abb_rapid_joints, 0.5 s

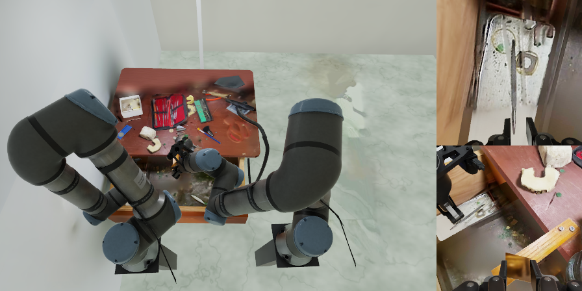R joints -17 -109 -133 6 81 12, 331 168 51, 31 48 -82, 84 -54 0, 27. L joints -49 -118 -157 5 91 30, 284 383 -120, -1 1 -100, 20 -98 -1, 20. Camera -112 18 1021, 49 -3 -87, -4 -100 2
T_ROB_R: MoveAbsJ [-17.4,-108.8,-133.4,5.9,81.3,12.5], vmax, fine, tool0;
T_ROB_R: g_MoveTo 27.4;
T_ROB_L: MoveAbsJ [-48.5,-117.5,-157.4,4.9,90.8,29.7], vmax, fine, tool0;
T_ROB_L: g_MoveTo 19.8;

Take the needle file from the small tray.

T_ROB_R: g_MoveTo 0.2;
T_ROB_L: MoveAbsJ [-48.3,-123.5,-156.9,10.4,90.8,30.0], vmax, fine, tool0;
T_ROB_L: g_MoveTo 19.5;
